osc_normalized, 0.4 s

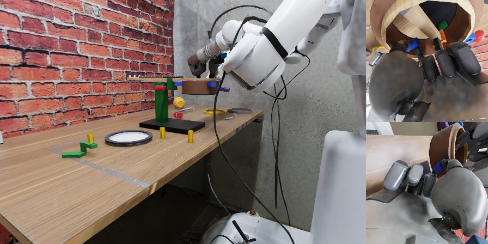R 453 -84 210, -50 83 -26, -47 0 88, 18, tips -61 -150 226, -60 -178 227, -30 -140 134, -6 -137 139, 10 -146 127. L 448 -27 213, 9 -26 -96, 99 9 7, 13, tips -55 159 215, -55 182 217, -28 153 120, -7 157 116, 12 161 110. Camera 28 820 242, 52 -83 -22, -85 -53 0

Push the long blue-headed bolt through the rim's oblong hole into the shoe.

[-0.033, -0.042, 0.022, -0.013, 0.234, 0.014, 1.00, 0.000, 0.000, 0.000, 0.000, 0.000, 0.000, 0.000, 0.000, 0.000, 0.000, 0.000, 0.000, 0.000, 0.000, 0.000, -0.002, -0.003, 0.003, -0.001, 0.000, -0.002, 1.00, 0.000, 0.000, 0.000, 0.000, 0.000, 0.000, 0.000, 0.000, 0.000, 0.000, 0.000, 0.000, 0.000, 0.000, 0.000]
